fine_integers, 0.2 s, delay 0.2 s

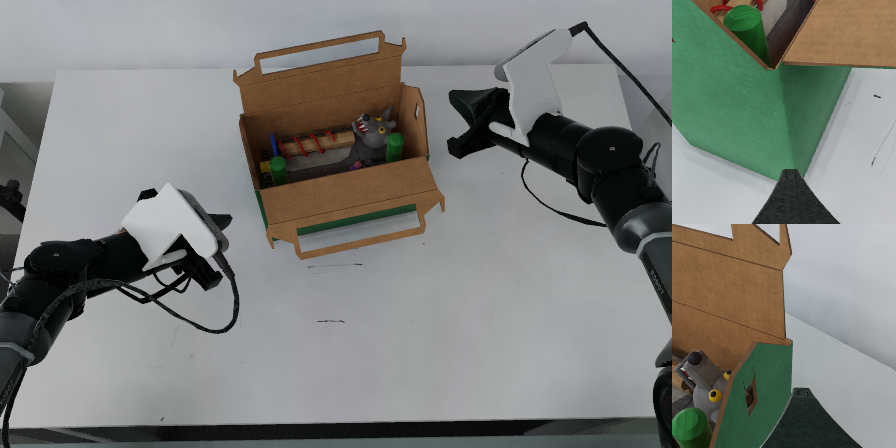R 462 -147 224, 70 56 -44, 62 -79 -2, 0. L 325 155 153, 56 -59 -59, -77 -64 -9, 0. Camera 4 -3 850, 42 1 -91, 0 -100 -1
46236,-14750,22396,-22715,-7699,-14064,0,32513,15490,15344,22821,-11309,12222,0

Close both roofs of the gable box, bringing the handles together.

46262,-15121,20818,-23028,-8004,-13755,0,30944,13799,15214,21780,-11225,11500,0
